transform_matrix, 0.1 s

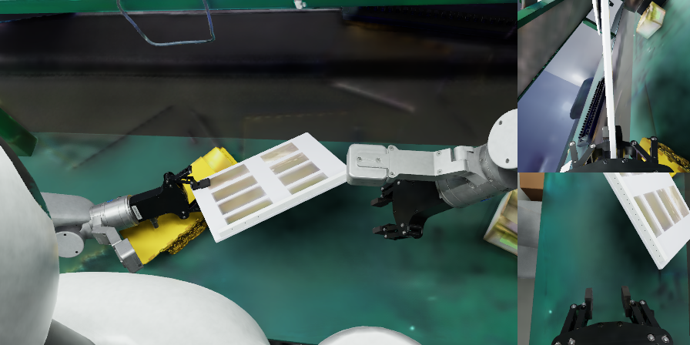R 265 -245 213, 0 54 -84, 100 7 5, 35. L 332 58 133, 37 -93 1, -48 -20 -85, 6. Camera 20 -201 873, 41 20 -89, 11 -98 -17
right matrix: -0.089 0.996 0.002 0.265 0.836 0.074 0.543 -0.245 0.541 0.051 -0.839 0.213; gripper: 0.035
left matrix: -0.794 -0.482 0.371 0.332 -0.315 -0.197 -0.929 0.058 0.520 -0.854 0.005 0.133; gripper: 0.006

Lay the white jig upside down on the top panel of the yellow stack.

right matrix: 0.011 0.998 0.060 0.261 0.811 -0.044 0.584 -0.273 0.585 0.042 -0.810 0.211; gripper: 0.036
left matrix: -0.713 -0.579 0.396 0.325 -0.310 -0.246 -0.918 0.062 0.629 -0.777 -0.004 0.131; gripper: 0.000
